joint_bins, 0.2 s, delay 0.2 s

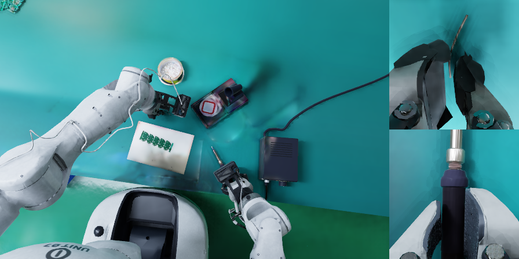R joints -117 -60 104 -109 -68 -38 30, 303 -298 19, 55 44 -71, 62 -78 0, 14. L joints 20 -110 -13 -9 76 -55 -24, 492 -50 11, 3 -23 -97, -99 14 -6, 3. Camera 275 -190 945, 17 2 -99, 12 -99 0

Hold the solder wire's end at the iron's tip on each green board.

132 132 126 105 172 145 179 0 141 161 99 59 76 144 35 0
